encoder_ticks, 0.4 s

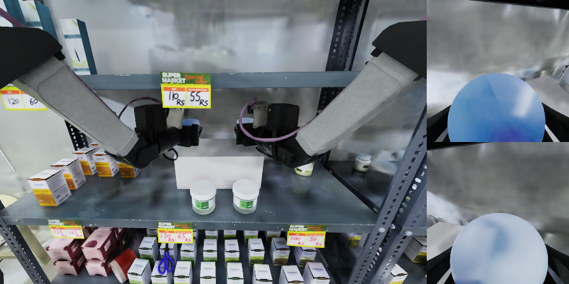R joints 26 108 53 52 9 0, 488 -101 205, 95 30 -5, 30 -95 0, 75. L joints -25 106 51 53 -5 0, 479 100 206, 94 -35 -5, -35 -94 0, 75. Camera -80 -4 377, 93 4 -37, 3 -100 -1
2345,3275,2648,2641,2145,2052,75,1760,3257,2623,2651,1990,2049,75

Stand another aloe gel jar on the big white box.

2345,3275,2651,2536,2143,2067,34,1760,3255,2630,2535,1992,2038,34
